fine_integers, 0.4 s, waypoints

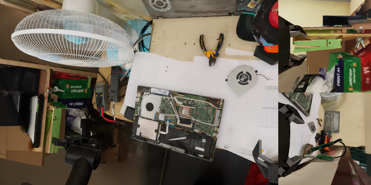R 247 -223 104, 94 17 -29, 19 -98 2, 107. L -7 635 5, -4 100 -5, 0 -5 -100, 67. Camera 325 -144 855, -5 44 -90, 18 -88 -44
24692,-22259,10415,-24360,-2525,-18120,10660,-713,63522,511,-16241,-324,330,6654

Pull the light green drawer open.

24692,-22259,10415,-24360,-2525,-18120,10660,-899,67424,356,-16262,-328,332,6489
